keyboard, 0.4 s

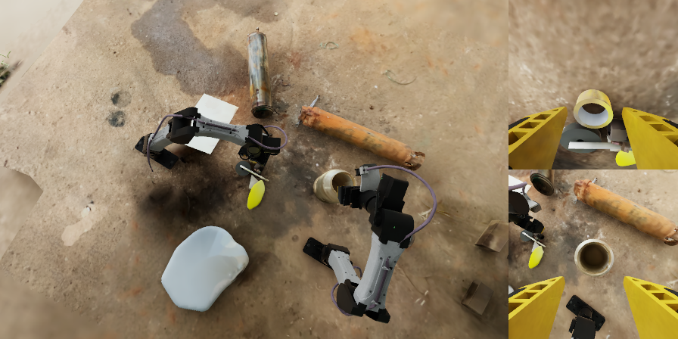R 326 839 144, -4 86 51, 100 1 8, 76. L -6 1116 333, -1 100 1, 91 2 -42, 71. Camera 1139, 0 97 24, 100 0 0

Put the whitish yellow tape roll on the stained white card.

R> x1 L> d1 f1 x1
